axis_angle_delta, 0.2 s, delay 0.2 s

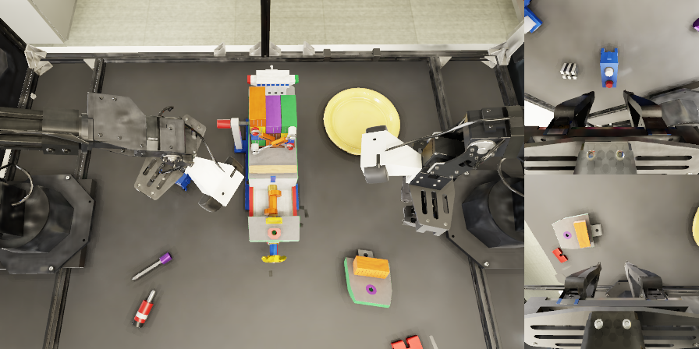R -4 -239 140, -22 4 -97, 95 -21 -23, 42. L 97 191 107, 18 30 -94, -86 51 0, 48. Camera -119 9 684, 32 0 -95, -1 -100 -1

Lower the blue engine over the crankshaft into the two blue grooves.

right gripper: 4.2
left position: -0.2 -0.1 -2.0; rotation: 0.99 0.15 -0.08 0.5; gripper: 4.8
